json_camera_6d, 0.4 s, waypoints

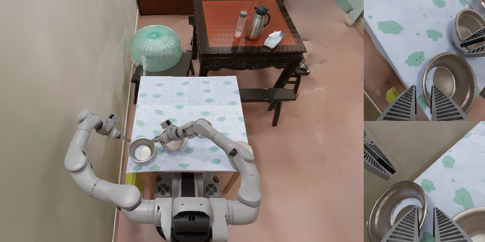R -179 121 1430, -68 23 70, 58 -43 69, 28. L -355 123 1417, 47 43 77, 75 26 -61, 29. Camera 1375, -1 -52 -85
{"right": {"position": [-0.179, 0.121, 1.430], "rotation": [-0.459, -0.874, -0.161, 0.578, -0.431, 0.693], "gripper": 0.028}, "left": {"position": [-0.355, 0.123, 1.417], "rotation": [0.462, -0.865, 0.194, 0.751, 0.265, -0.605], "gripper": 0.029}}

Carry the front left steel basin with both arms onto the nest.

{"right": {"position": [-0.212, 0.129, 1.462], "rotation": [-0.455, -0.876, -0.163, 0.579, -0.430, 0.693], "gripper": 0.030}, "left": {"position": [-0.331, 0.144, 1.454], "rotation": [0.472, -0.860, 0.195, 0.745, 0.270, -0.610], "gripper": 0.030}}
